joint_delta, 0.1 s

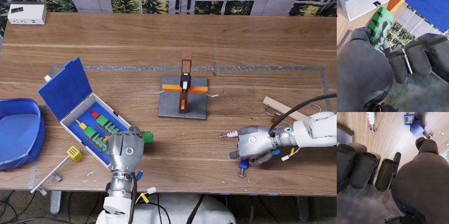R joints -30 -67 -34 -98 -61 70 -3, 382 -195 75, 14 -2 -99, -36 -93 -3, 39, tips -75 -137 227, -73 -186 229, -35 -148 128, -15 -150 123, 1 -156 118. L joints 37 66 86 -141 120 70 -46, 417 163 172, 56 30 -78, 81 1 59, 27, tips -57 152 220, -57 188 220, -27 155 120, -5 155 118, 13 161 109. Camera 53 51 1195, 40 -1 -92, -1 -100 0

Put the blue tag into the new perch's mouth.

R534501466515483514475502t500499500i500500500 L500500500500500500500473t500500500i500500500
